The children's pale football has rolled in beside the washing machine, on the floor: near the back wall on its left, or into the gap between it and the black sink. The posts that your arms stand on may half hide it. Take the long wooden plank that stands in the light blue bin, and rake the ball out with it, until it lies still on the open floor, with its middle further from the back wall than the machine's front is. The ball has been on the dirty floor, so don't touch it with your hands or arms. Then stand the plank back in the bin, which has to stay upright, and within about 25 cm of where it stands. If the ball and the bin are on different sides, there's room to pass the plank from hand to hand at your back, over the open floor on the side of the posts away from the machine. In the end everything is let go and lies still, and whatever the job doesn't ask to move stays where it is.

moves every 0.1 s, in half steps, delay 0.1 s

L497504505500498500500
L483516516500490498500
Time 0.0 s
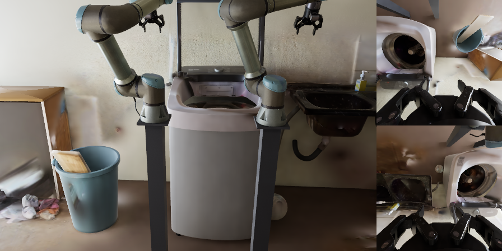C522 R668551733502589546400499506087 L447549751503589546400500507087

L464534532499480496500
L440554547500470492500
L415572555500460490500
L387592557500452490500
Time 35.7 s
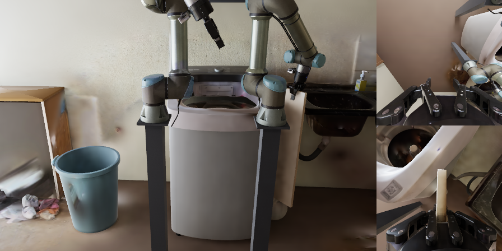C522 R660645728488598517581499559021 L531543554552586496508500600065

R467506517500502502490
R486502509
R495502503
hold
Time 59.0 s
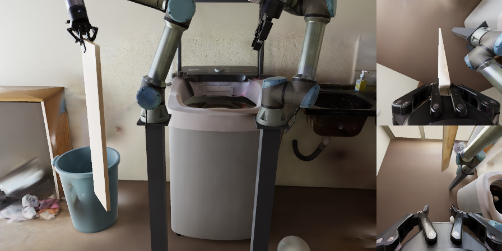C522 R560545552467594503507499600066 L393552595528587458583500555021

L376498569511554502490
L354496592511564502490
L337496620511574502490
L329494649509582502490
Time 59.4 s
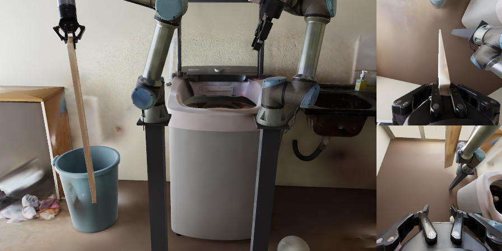C522 R560545552467594503507499600066 L370552608512589457597498523021

L329494679508590500490
L339494706507594503490
L351492732507598503490
L372490754505600503490
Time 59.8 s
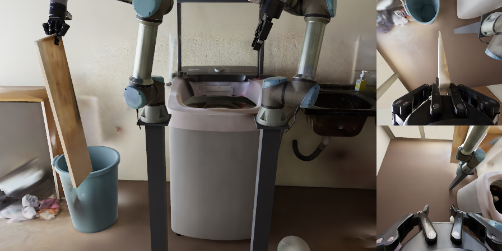C522 R560545552467594503507499600066 L339551641487591461594499466021

L396488771501600504490
L424490778499598506490
L450490776500594508490
L475488769498590509490
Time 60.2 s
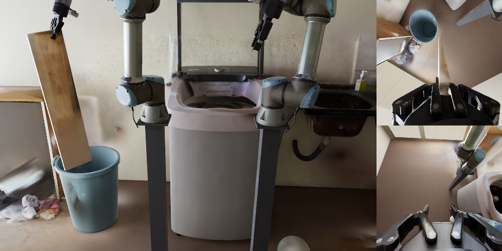C522 R560545552467594503507499600066 L321549690465591477556501417021

L498488754498582509490
L516490730496572509490
L526490699498562509490
L530492663498552509490
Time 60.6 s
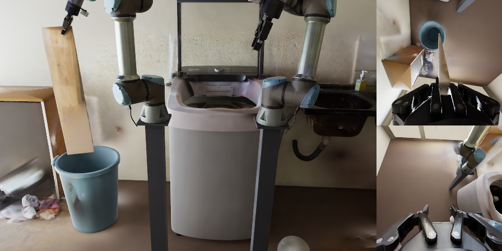C522 R560545552467594503507499600066 L321548734454589497509501400021

L526492621500538508490
L518494574501522506490
L509494533500510502490
L502494510
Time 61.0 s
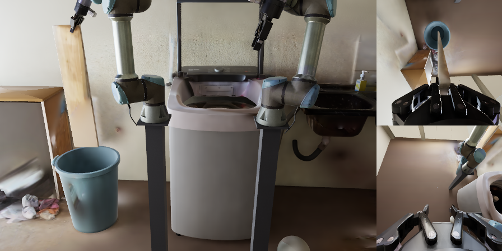C522 R560545552467594503507499600066 L325547754450587506487500401021

L501496504
L501498504
hold
hold
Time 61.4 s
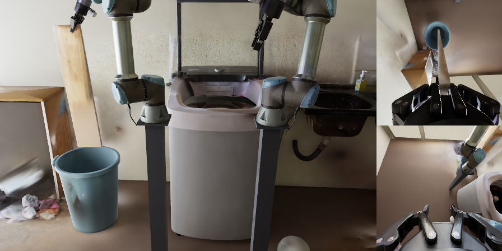C522 R560545552467594503507499600066 L325547755451587507486499401021

hold
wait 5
L496504503
L490522510
L478548521
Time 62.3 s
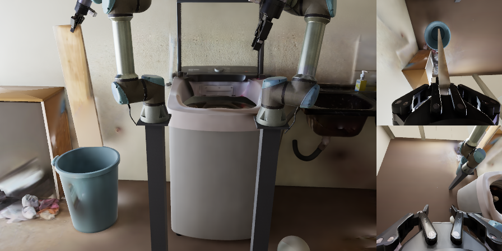C522 R560545552467594503507499600066 L325547756450587507486500401021

L465580530500500500490
L454606536502498500490
L449632539
L445654538502500498490
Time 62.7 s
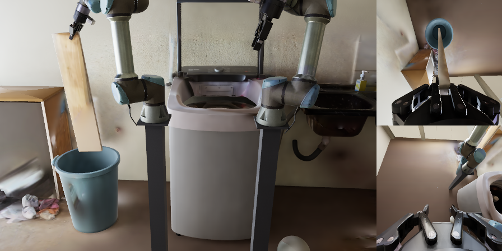C522 R560545552467594503507499600066 L319561761450586508486501401021

L444672534
L444688524504500497490
L448702513
L453712500504498497490
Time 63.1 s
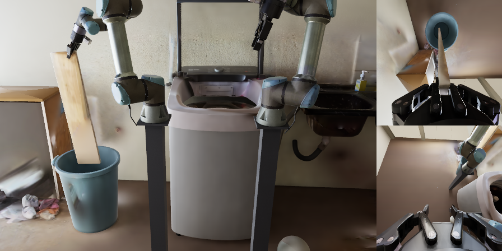C522 R560545552467594503507499600066 L309592768451587510486503401021

L462716485
L471716471504500497490
L483712457
L492706444504500497490
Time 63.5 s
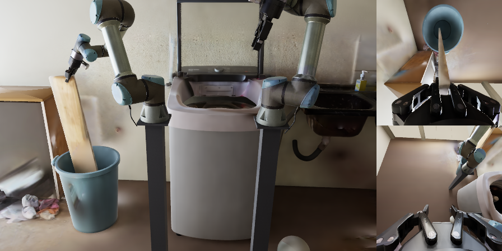C522 R560545552467594503507499600066 L302631765452587512486506401021

L502694434
L513680426504500499490
L520662422
L528646419
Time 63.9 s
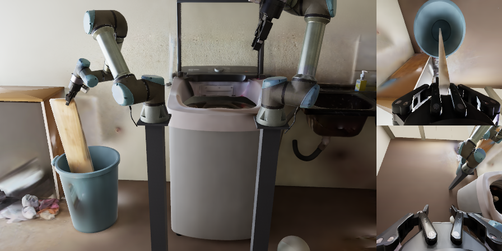C522 R560545552467594503507499600066 L303665754452587514486508401021

L531626422502500498490
L531608426
L529588435
L527568445502500500490
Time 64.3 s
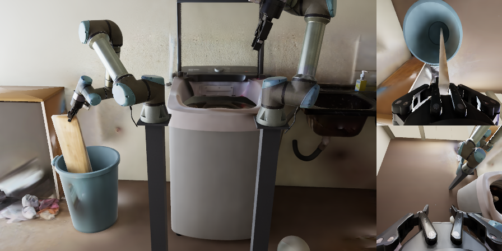C522 R560545552467594503507499600066 L308687741453587515486510401021

L522548459
L515530474
L505516487
L503508493
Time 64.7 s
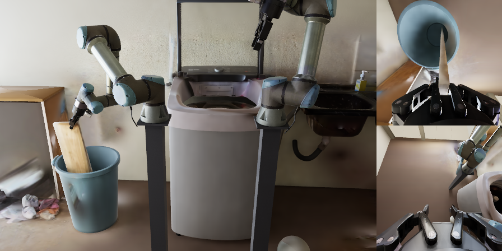C522 R560545552467594503507499600066 L312695734453587516486511402021

L501504496
L502504498
L502504498
L502502498
hold
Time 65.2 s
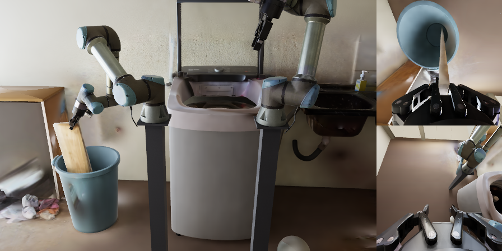C522 R560545552467594503507499600066 L312695734453587516486511402021

L500502498
L500504498
L500506500
L500506500
L500506500
L500506500
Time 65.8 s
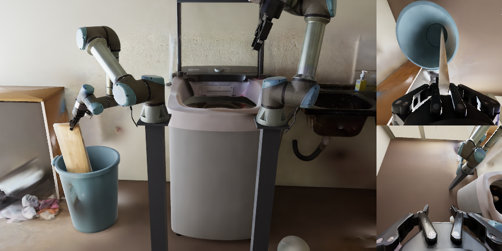C522 R560545552467594503507499600066 L312696733453587516486510402021

L500506502
hold
L498502502
L498504502
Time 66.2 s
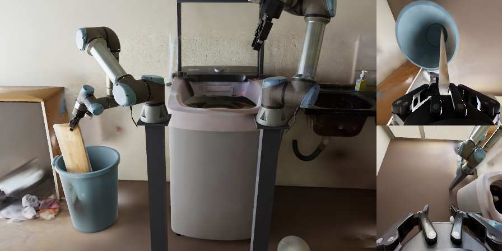C522 R560545552467594503507499600066 L312697733453587516486510402021

L500506500
L500506500
L500504500
L500506500
L500506500
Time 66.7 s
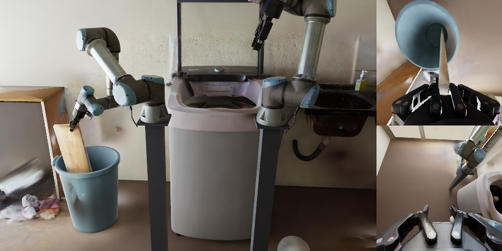C522 R560545552467594503507499600066 L312698733453587516486511402021

L500504502
L500504502
L500504500
L500506500
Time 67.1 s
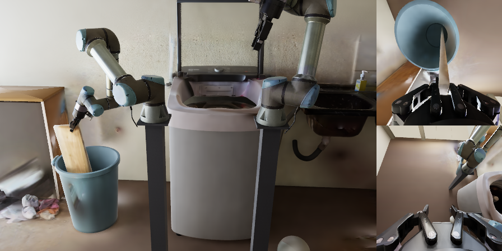C522 R560545552467594503507499600066 L312699733453587516486511402021

L500506500
L502508500
L500500500
L500500500
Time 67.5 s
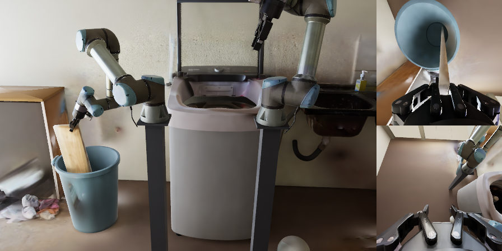C522 R560545552467594503507499600066 L311699734452586516486511402021

L500498500
hold
L506498489502500502490
L510498479505500503490
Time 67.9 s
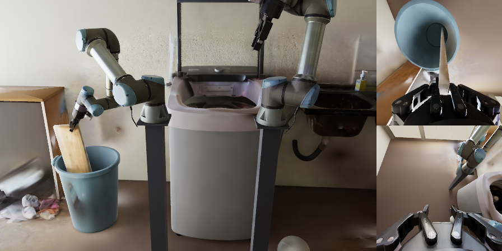C522 R560545552467594503507499600066 L312699734453587516486511402021

L514498470505500503490
L514502470504500501490
L516502470504500501490
L514502470505498503490
